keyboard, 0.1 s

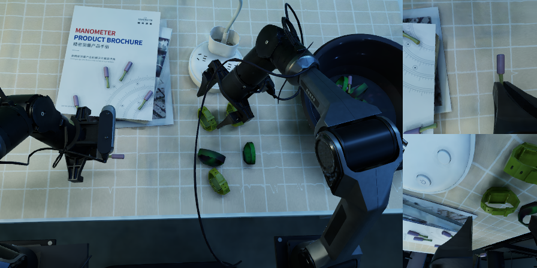R 93 780 316, -43 88 -21, 51 4 -86, 78. L -143 771 201, 36 93 -4, -1 -4 -100, 5. Camera 851, 8 95 31, 100 -9 0

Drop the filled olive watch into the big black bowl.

R> d1 L> a1 r4 s4 q4 l1 x5
